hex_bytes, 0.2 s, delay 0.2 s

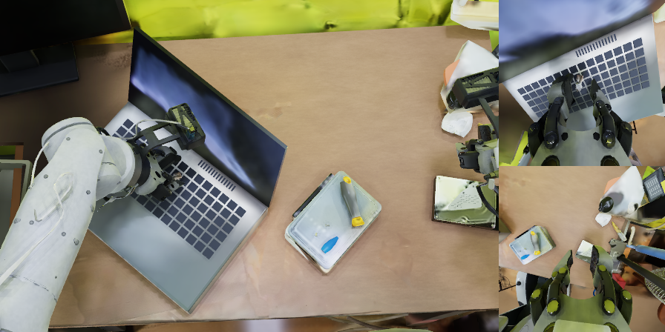R 339 886 341, -16 86 48, 95 0 31, 33. L -131 1000 330, 39 90 22, 50 -1 -86, 28. Camera 1085, 0 94 33, 100 0 0

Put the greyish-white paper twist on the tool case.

800800800800800800B968067F9805800800800C3E
